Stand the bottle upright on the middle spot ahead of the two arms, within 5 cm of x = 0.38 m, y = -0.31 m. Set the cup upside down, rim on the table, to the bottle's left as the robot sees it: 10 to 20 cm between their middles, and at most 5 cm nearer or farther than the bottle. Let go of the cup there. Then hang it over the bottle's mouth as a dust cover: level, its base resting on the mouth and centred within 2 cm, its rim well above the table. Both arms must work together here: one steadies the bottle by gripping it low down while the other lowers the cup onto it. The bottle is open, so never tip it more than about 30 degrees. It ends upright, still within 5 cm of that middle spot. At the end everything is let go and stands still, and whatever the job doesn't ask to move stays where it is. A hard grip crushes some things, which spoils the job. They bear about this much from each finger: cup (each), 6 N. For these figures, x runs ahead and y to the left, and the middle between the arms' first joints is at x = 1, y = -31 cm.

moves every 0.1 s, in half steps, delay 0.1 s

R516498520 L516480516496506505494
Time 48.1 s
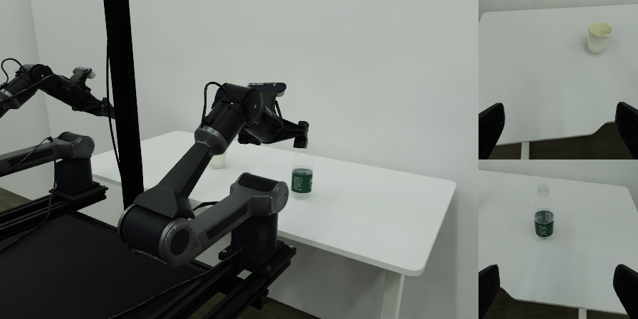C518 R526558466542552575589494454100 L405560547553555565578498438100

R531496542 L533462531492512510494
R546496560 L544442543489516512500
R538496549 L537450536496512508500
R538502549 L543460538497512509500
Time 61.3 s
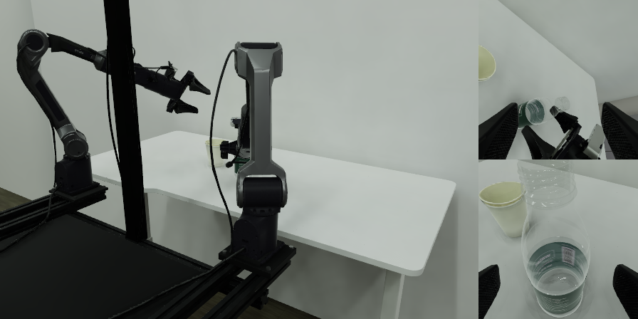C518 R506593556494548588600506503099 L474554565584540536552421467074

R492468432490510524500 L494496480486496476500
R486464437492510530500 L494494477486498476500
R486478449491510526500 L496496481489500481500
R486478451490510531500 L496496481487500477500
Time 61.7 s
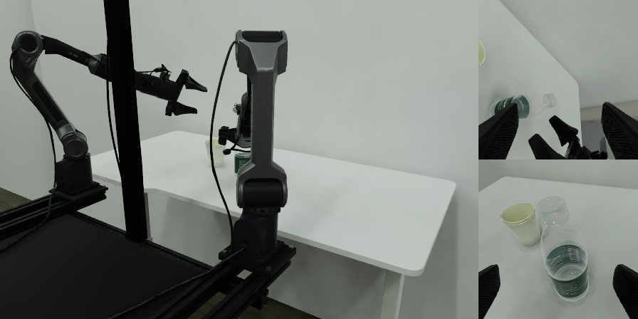C518 R504582548493545589598520498099 L473553562588532536542412477074

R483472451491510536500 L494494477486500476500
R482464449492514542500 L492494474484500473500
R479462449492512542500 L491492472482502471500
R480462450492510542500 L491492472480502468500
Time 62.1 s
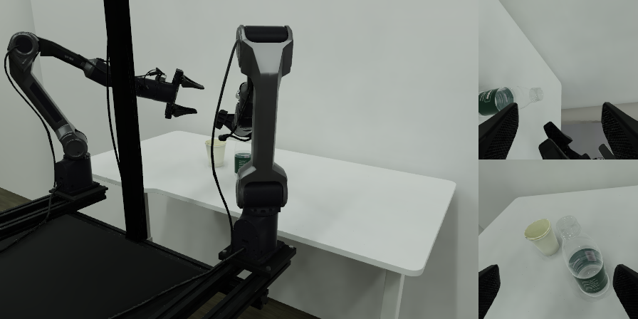C518 R501571542489539591591540494099 L472551559591523535529406485074

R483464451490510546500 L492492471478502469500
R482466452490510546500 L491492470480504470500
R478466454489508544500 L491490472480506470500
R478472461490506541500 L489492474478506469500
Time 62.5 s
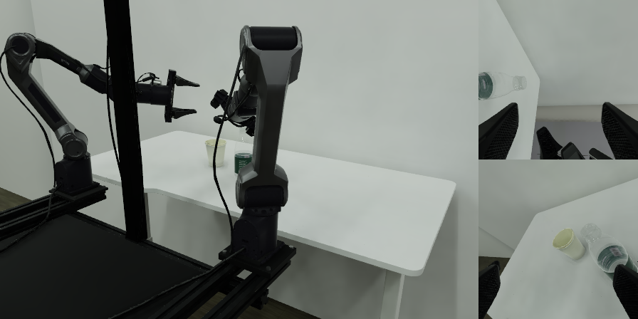C518 R498558536484533593577563491099 L470550555594511533513401498074

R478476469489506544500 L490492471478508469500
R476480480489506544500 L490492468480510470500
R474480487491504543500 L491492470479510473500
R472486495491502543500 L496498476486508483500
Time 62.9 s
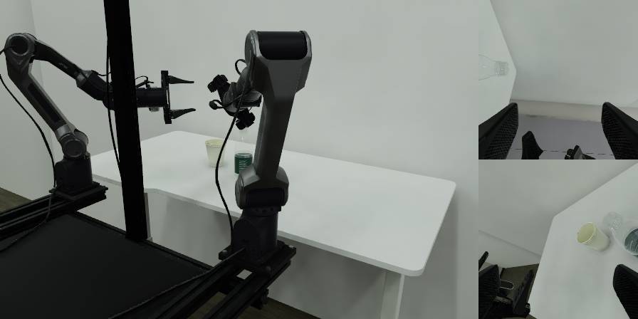C518 R494550532480528594560579489099 L468548553595500531497401510074

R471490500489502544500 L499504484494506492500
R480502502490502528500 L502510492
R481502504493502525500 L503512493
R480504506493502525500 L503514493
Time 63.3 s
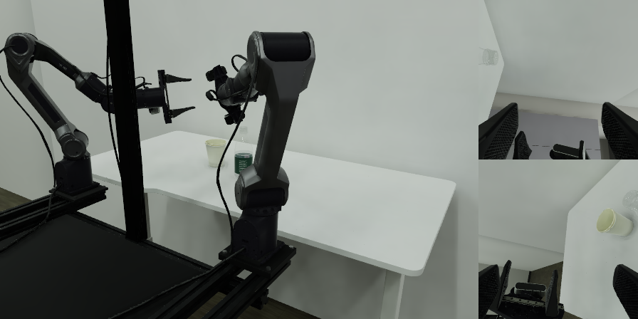C518 R489545532474523594538592488099 L468546550595493529488402516074

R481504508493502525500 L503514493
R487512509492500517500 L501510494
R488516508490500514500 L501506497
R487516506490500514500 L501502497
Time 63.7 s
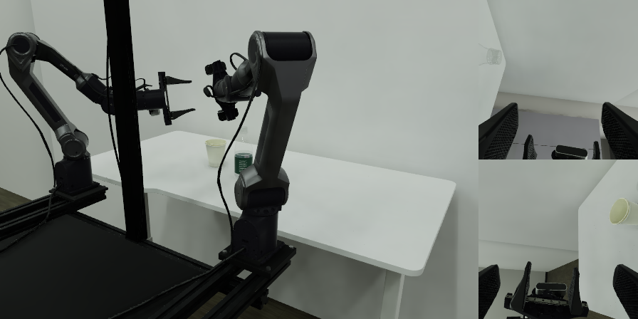C518 R486542532472519594525596488099 L468547550596494528489402516074

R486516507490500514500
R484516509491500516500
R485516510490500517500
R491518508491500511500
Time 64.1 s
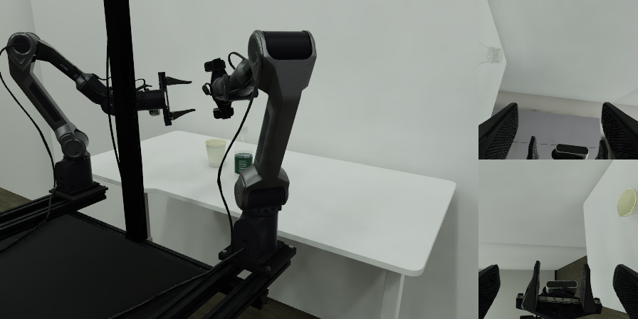C518 R484540533470517594516598488099 L468547549596494528489402516074

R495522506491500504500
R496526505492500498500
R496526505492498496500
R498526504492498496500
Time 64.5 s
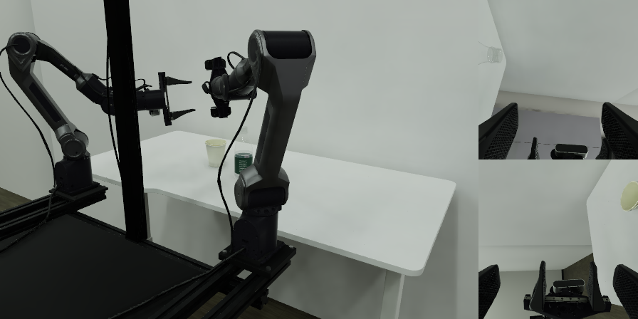C518 R484539534470516594511599487099 L468547549596494528489402515074

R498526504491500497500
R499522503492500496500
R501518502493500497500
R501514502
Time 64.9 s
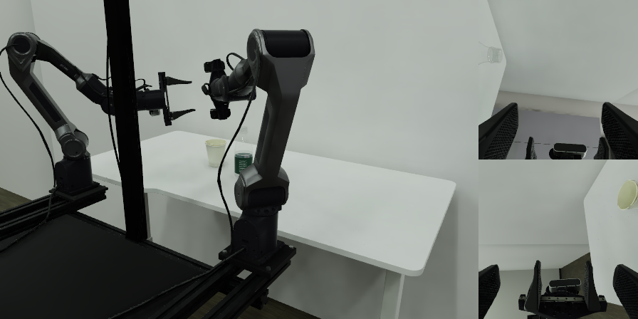C518 R483541534469518594512598485099 L468547549596494528489402515074

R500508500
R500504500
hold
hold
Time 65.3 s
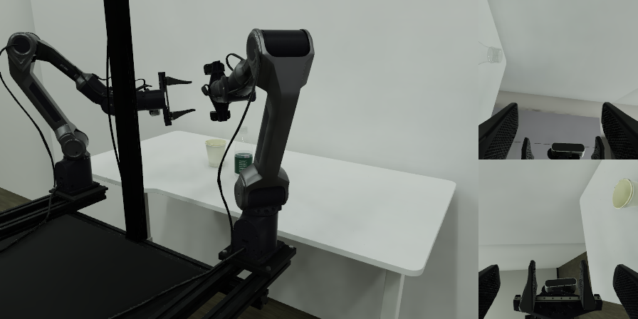C518 R483543534469520593512598483099 L468547549596494528489402515074

hold
L504510512509496513526
L508518526519492524526
L512522535528490534514
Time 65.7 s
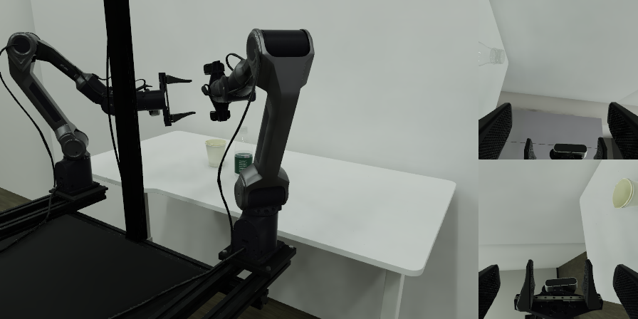C518 R483543534469520593512598483099 L468549550596497528493401514092

L513520540532490536500
L514522541532492539500
L514524541530492540500
L514526541529494543500
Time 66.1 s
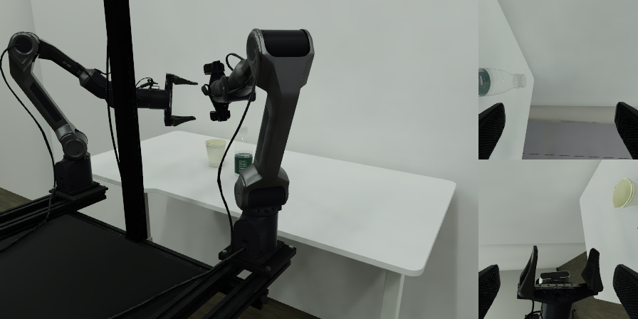C518 R483543534469520593512598483099 L470552556594511533512401498099

L512526543529496543500
L512526545527498542500
L512524545526498541500
L512524545526502541500
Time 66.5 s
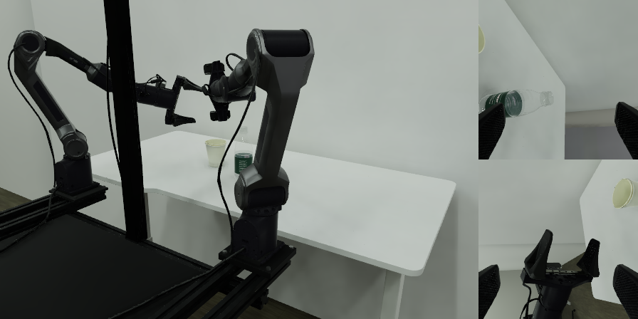C518 R483543534469520593512598483099 L472557563589527537535408483099

L511524544525504543500
L511526544522504543500
L512526543523508545500
L511526541522510543500
